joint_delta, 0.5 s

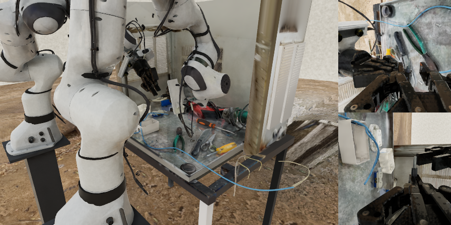R joints 4 11 5 -136 86 113 -56, 466 -9 196, -1 94 -34, 0 34 94, 4. L joints 74 -44 -81 -141 -94 90 38, 436 23 214, 0 -76 -65, 1 65 -76, 32. Camera -192 -783 520, 61 70 -37, 75 -66 0

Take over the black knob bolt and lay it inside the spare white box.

R500500500500500500500496 L502496473502477515498501
